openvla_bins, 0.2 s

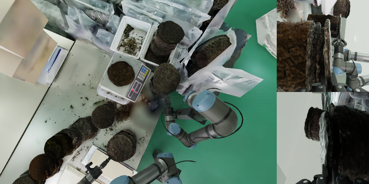R 229 13 1253, -7 -98 17, 5 17 99, 10. L -216 512 1215, 70 -67 24, 6 -28 -96, 9. Camera 1415, 0 -17 -99

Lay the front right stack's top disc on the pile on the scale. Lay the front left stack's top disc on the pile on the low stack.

128 125 108 128 128 128 1 128 125 112 128 128 128 0
